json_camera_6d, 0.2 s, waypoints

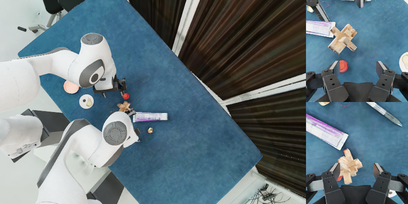R -138 67 942, -9 -7 99, -84 53 -4, 60. L -179 -37 970, 5 51 86, -99 10 0, 66. Camera 1048, 0 -9 -100
{"right": {"position": [-0.138, 0.067, 0.942], "rotation": [0.529, 0.842, 0.110, -0.844, 0.535, -0.038], "gripper": 0.060}, "left": {"position": [-0.179, -0.037, 0.970], "rotation": [0.089, 0.854, -0.512, -0.995, 0.102, -0.002], "gripper": 0.066}}

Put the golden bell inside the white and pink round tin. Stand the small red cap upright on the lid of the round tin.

{"right": {"position": [-0.095, 0.092, 0.945], "rotation": [0.521, 0.848, 0.096, -0.848, 0.527, -0.053], "gripper": 0.056}, "left": {"position": [-0.142, -0.039, 0.978], "rotation": [0.025, 0.918, -0.396, -1.000, 0.022, -0.011], "gripper": 0.059}}
